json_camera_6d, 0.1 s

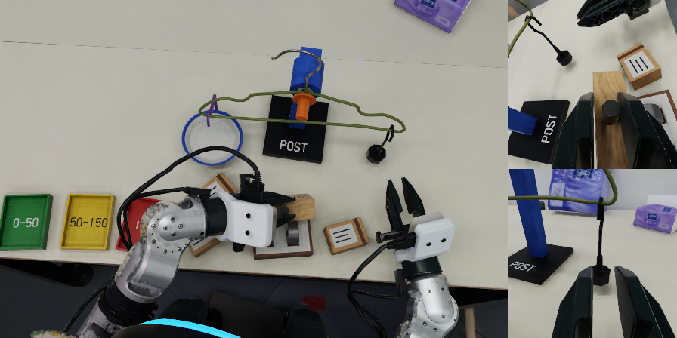R 211 26 667, -16 -92 35, 99 -15 5, 16. L 47 54 631, 88 -4 47, 1 100 7, 18. Camera 712, 0 -35 -94
{"right": {"position": [0.211, 0.026, 0.667], "rotation": [-0.005, -0.356, -0.934, 0.987, -0.151, 0.052], "gripper": 0.016}, "left": {"position": [0.047, 0.054, 0.631], "rotation": [0.473, 0.053, -0.880, 0.011, 0.998, 0.065], "gripper": 0.018}}

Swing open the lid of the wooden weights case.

{"right": {"position": [0.211, 0.026, 0.667], "rotation": [-0.005, -0.356, -0.935, 0.987, -0.151, 0.052], "gripper": 0.017}, "left": {"position": [0.045, 0.041, 0.635], "rotation": [0.465, -0.152, -0.872, 0.120, 0.987, -0.107], "gripper": 0.018}}
